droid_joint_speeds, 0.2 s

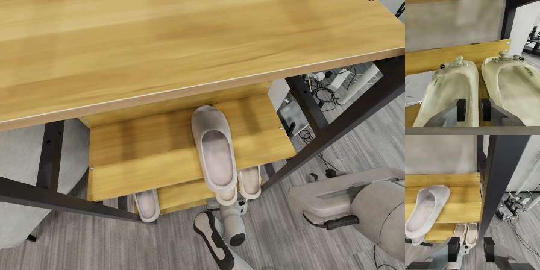R joints 9 -38 -3 -94 -6 96 50, 341 -245 817, 64 0 -77, -1 -100 0, 31. L joints 71 -55 -116 -137 -6 197 -11, 471 -130 161, 82 -7 -57, -13 -99 -7, 20. Camera 290 12 1216, 44 -9 -89, -22 -98 -1

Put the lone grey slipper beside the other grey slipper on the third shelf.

[0.00, 0.00, 0.00, 0.00, 0.00, 0.00, 0.00, 0.59, -0.51, 0.25, 0.23, -0.43, -0.06, -0.03, 0.01, 0.72]
